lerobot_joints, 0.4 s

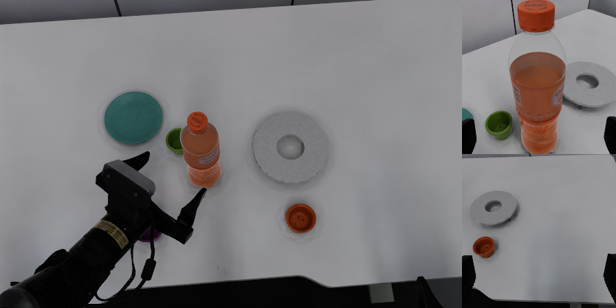R joints 2 0 -30 1 65 0, 102 -303 257, 86 5 -50, 4 -100 -4, 99. L joints -38 82 -27 0 -28 2, 303 72 179, 71 -57 -41, -63 -78 0, 99. Camera 31 2 947, 37 -3 -93, -8 -100 0
{"right_j1.pos": 2.0, "right_j2.pos": 0.2, "right_j3.pos": -30.2, "right_j4.pos": 0.8, "right_j5.pos": 65.1, "right_j6.pos": 0.5, "right_grip.pos": 100, "left_j1.pos": -38.1, "left_j2.pos": 81.8, "left_j3.pos": -27.2, "left_j4.pos": -0.3, "left_j5.pos": -27.7, "left_j6.pos": 2.1, "left_grip.pos": 100}

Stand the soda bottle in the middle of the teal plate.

{"right_j1.pos": 3.7, "right_j2.pos": 10.6, "right_j3.pos": -30.5, "right_j4.pos": 1.2, "right_j5.pos": 60.1, "right_j6.pos": 5.9, "right_grip.pos": 100, "left_j1.pos": -37.9, "left_j2.pos": 91.1, "left_j3.pos": -33.4, "left_j4.pos": -0.2, "left_j5.pos": -30.9, "left_j6.pos": 2.0, "left_grip.pos": 100}
